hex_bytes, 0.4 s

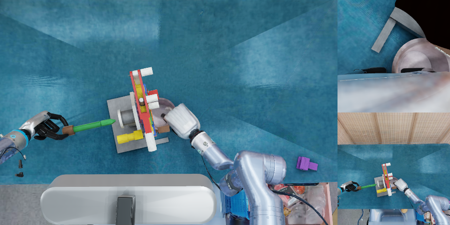R 6 1122 142, -43 89 -14, -64 -20 74, 24, tips -15 95 113, -33 111 141, -35 76 91, -47 74 74, -61 70 60. L -317 1027 110, 91 42 -8, -20 59 78, 30, tips 8 94 119, 30 115 146, 31 83 91, 43 84 73, 56 79 58. Camera 1152, 0 99 16, 100 0 0

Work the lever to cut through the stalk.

81B8006278077E47B1AEF8008008007FE80E805800800800800800800800800800800800800800800800FFF800800800800800800800800800800800800800800800
